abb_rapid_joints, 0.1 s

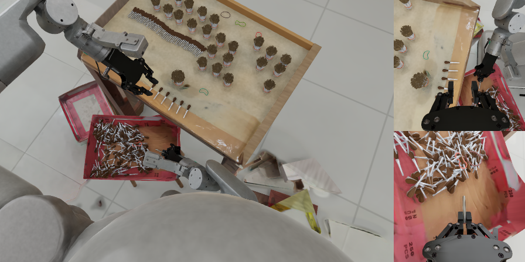R joints 24 1 -79 -74 -12 26 20, 276 239 -144, 20 70 -69, 93 9 36, 5. L joints -94 84 98 -94 -44 8 -78, 368 297 157, 5 -68 -73, -100 -7 0, 30. Camera 114 41 791, 29 13 -95, 42 -91 0
T_ROB_R: MoveAbsJ [24.2,0.9,-78.9,-73.6,-12.2,26.4,20.3], vmax, fine, tool0;
T_ROB_R: g_MoveTo 4.5;
T_ROB_L: MoveAbsJ [-94.3,83.7,98.3,-94.3,-43.9,8.5,-78.0], vmax, fine, tool0;
T_ROB_L: g_MoveTo 29.7;

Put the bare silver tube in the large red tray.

T_ROB_R: MoveAbsJ [24.0,0.5,-79.1,-72.2,-12.3,25.3,19.9], vmax, fine, tool0;
T_ROB_R: g_MoveTo 0.0;
T_ROB_L: g_MoveTo 29.5;
